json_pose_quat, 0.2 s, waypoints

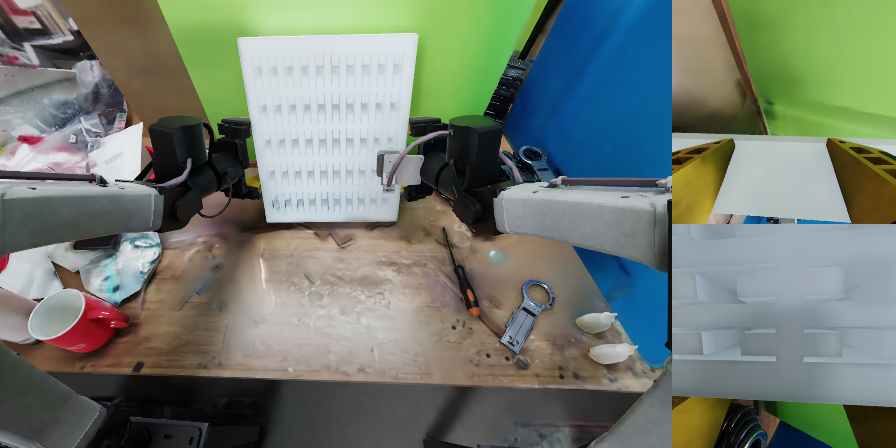R 513 -105 133, 81 41 -42, 45 3 89, 93. L 494 197 135, 84 -34 -42, 45 1 89, 93. Camera 57 2 565, 54 5 -84, 6 -100 -1
{"right": {"position": [0.513, -0.105, 0.133], "rotation": [0.242, 0.504, 0.676, 0.481], "gripper": 0.093}, "left": {"position": [0.494, 0.197, 0.135], "rotation": [0.471, 0.652, 0.534, 0.261], "gripper": 0.093}}

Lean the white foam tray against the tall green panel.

{"right": {"position": [0.514, -0.126, 0.136], "rotation": [0.243, 0.505, 0.675, 0.479], "gripper": 0.094}, "left": {"position": [0.494, 0.220, 0.136], "rotation": [0.467, 0.648, 0.540, 0.267], "gripper": 0.094}}
